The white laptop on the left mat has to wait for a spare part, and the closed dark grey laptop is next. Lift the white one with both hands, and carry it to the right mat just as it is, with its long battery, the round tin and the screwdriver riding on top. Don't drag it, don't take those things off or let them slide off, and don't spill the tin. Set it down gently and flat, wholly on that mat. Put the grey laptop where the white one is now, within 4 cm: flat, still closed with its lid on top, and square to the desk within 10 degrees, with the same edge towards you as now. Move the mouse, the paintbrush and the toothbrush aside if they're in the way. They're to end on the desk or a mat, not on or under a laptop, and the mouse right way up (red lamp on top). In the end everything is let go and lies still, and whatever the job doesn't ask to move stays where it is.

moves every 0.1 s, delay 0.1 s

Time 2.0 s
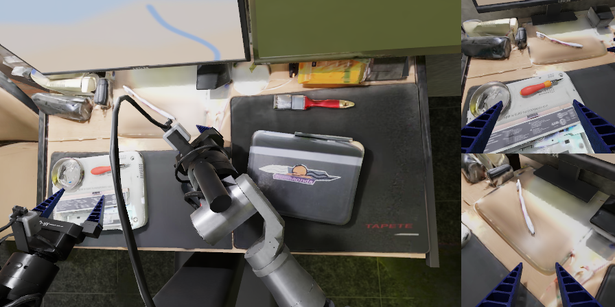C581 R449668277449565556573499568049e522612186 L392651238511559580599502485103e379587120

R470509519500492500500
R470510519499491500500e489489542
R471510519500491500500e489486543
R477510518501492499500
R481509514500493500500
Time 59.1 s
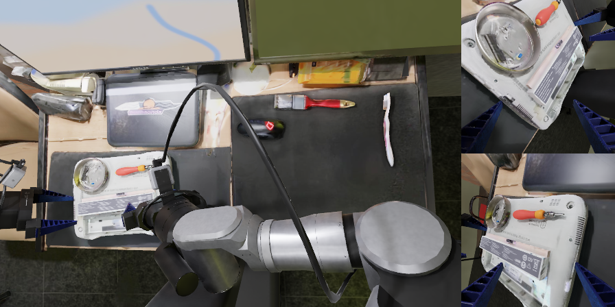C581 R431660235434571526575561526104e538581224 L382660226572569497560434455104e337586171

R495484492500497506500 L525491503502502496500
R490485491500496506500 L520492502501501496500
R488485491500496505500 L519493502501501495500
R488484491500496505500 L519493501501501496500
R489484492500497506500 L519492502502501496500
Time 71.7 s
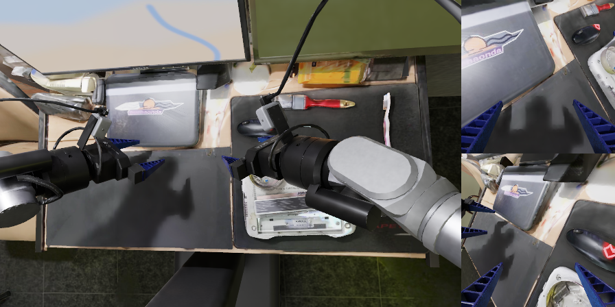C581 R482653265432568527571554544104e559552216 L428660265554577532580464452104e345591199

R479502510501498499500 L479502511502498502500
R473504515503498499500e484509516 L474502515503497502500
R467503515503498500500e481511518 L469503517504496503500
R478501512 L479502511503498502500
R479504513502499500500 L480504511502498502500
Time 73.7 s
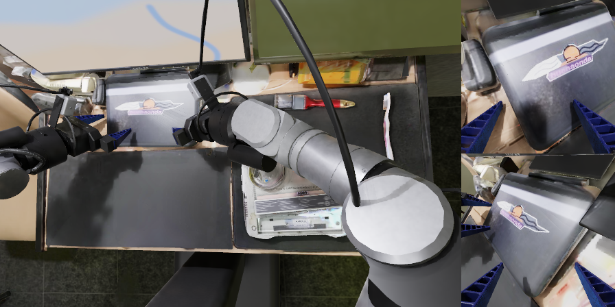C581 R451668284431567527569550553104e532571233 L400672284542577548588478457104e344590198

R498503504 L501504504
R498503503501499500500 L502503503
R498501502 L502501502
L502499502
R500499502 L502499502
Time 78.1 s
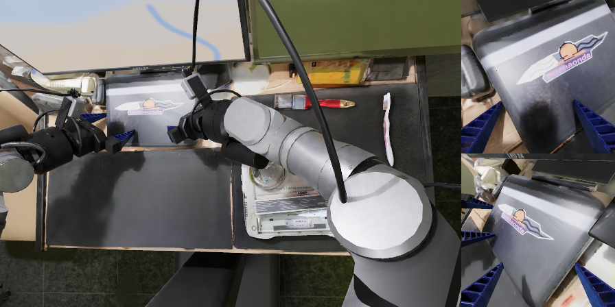C581 R448668285431567527568549554104e529572234 L402674284542577548586484451104e361607188

R490496494499498501500 L512494502
R487495494499498502500 L514493502501502497500
R485494493499498503500 L514492502502502497500
R483492492499498503500 L515490502502501496500
R482490489499497503500 L516488500502502496500
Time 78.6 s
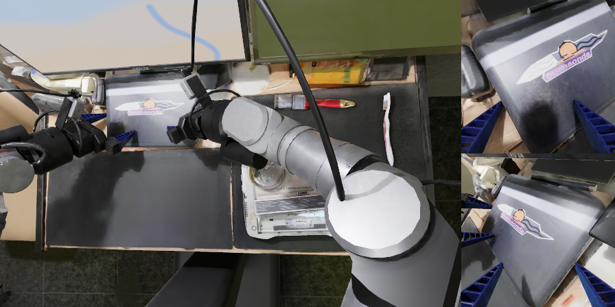C581 R448668285431567527569549554104e529571235 L402674284542577548586484451104e361607188

R481488486499497503500 L516486499502502496500
R483486485499497503500 L518484497502502496500
R483485484499497503500 L519484495502502496500
R483484483499497503500 L519484494502502496500
R484484483499497503500 L518484494502502496500
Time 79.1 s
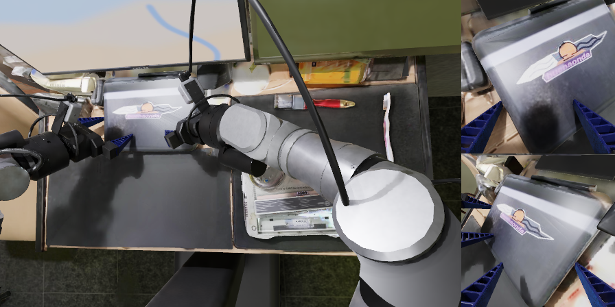C581 R447666281431567527569549554104e531568235 L401671280541577548586484452104e360607185

R484487487499497503500 L518486498502502496500
R483490491499497503500 L518489502502503496500
R483490492499497503500 L518490504502503496500
R484490492500497503500 L518490504502502496500
R484491492500497503500 L519490503502502496500
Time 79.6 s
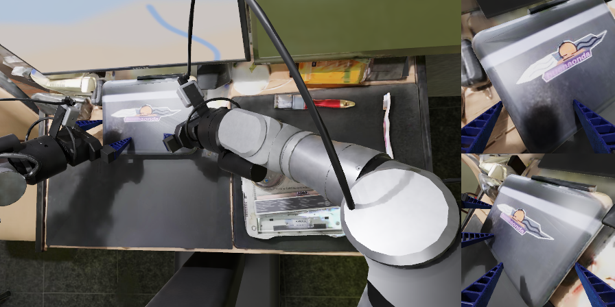C581 R447665280431567527569549554104e532567235 L401670279541578548586484451104e359607183

R484491492499497503500 L519490503502502496500
R484491493499497503500 L519490503502502496500
R484491493499497503500 L519490503502502496500
R484491494500497503500 L519490503502502496500
R484491494500497503500 L519490503502502496500
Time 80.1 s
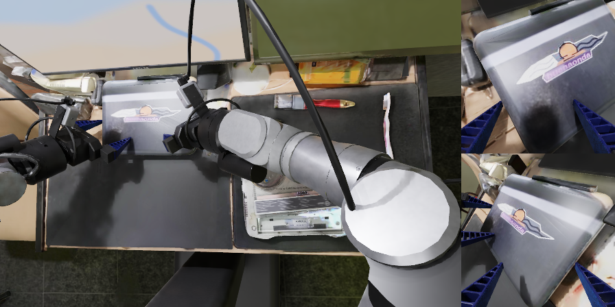C581 R447665280431567527569549554104e532566235 L401670279541578548586484452104e359607183

R484490493500497503500 L519489501503502496500
R484489492500497503500 L519488499503503496500
R484489487500497503500 L519488495503502495500
R484489482500497503500 L519488491502502495500
R485488477500497503500 L519488487502502495500
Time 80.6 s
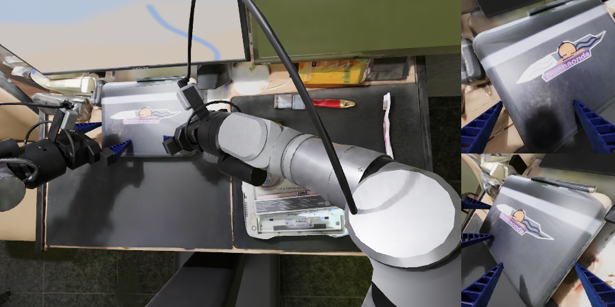C581 R447664277431567527569549554104e533566235 L401669276541577548586484451104e358607179

R485488474500497503500 L519487485502502496500
R485488473500496503500 L518487484502502496500
R484488473500496503500 L516487484502503496500
R483489473500496502500 L515488483502502496500
R483489473500496502500 L515489483502502496500
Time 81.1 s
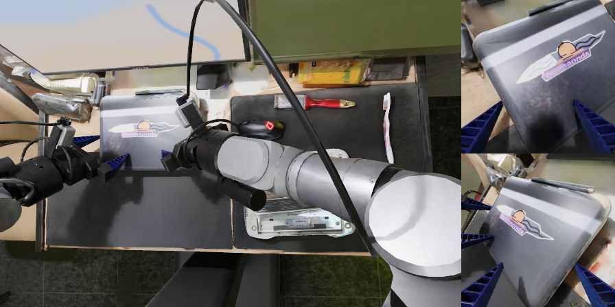C581 R447663268431567528569549554104e536564234 L401668266541577548586484451104e357605171

R483489473500496503500 L515489484503502496500
R483489473500496503500 L514489485503502496500
R481490474500496503500 L511489485502502496500
R478490475500496503500 L509489487502502495500
R475491478500496503500 L505490489502501495500
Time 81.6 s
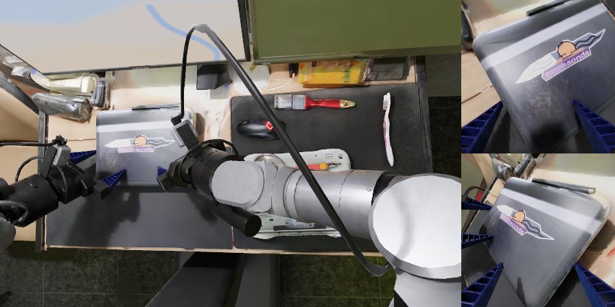C581 R444662259431567528569549554104e536563234 L398668257542577548586484451104e355602161

R473491477500496503500 L502491489502501496500
R472491478500496502500 L501491490502501497500
R471491479500496502500 L501491491502501496500
R471491480500496503500e492510501 L500491491502501496500
R471491479500496503500e494513499 L500492490502501496500
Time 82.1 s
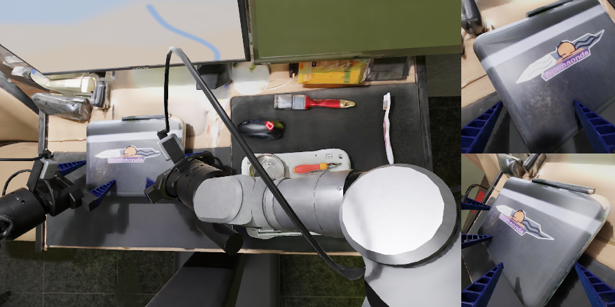C581 R437663252431568527569548555104e532565236 L391667250542577548586484451104e351598154

R470489480500497504500 L499492490502501497500
R470488480500496504500 L498492490501501497500
R470488480500496504500 L498493490501501497500
R470488480500496503500 L498494491502501496500
R470489480500496503500 L498494490501501496500
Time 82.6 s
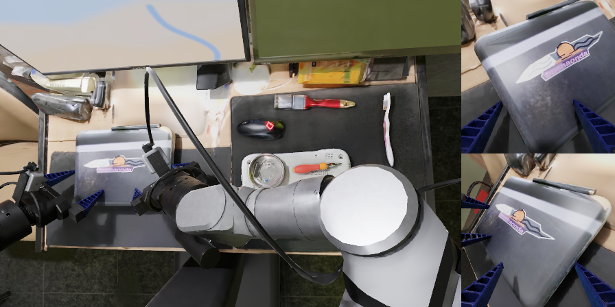C581 R429663246432568527569548554104e528570236 L383667244542577549586484451104e349592148

R470489479500496504500e492515496 L497495489500500497500
R471489479500496504500e494518494 L498495489501501497500
R470487480500497504500 L497495489501501497500
R469486481500497504500 L496496489501500497500
R470487479500496505500 L496496488500500497500
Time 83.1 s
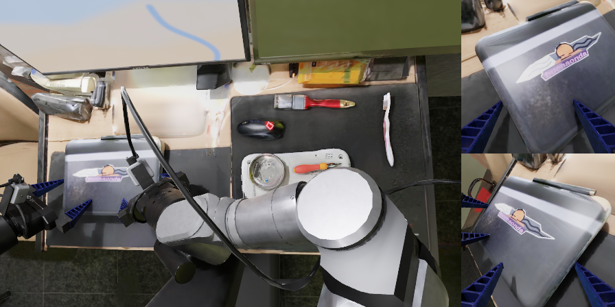C581 R421663240432568527569548555104e523575235 L375667237542577549586484451104e347586143

R470487479500496505500e489514496 L496496489500501497500
R470487480500497504500 L497496489501501497500
R471489483500497504500 L499499490501500497500
R473491484500497505500 L500501492500501497500
R478493487500497504500e494514493 L504502495500501497500
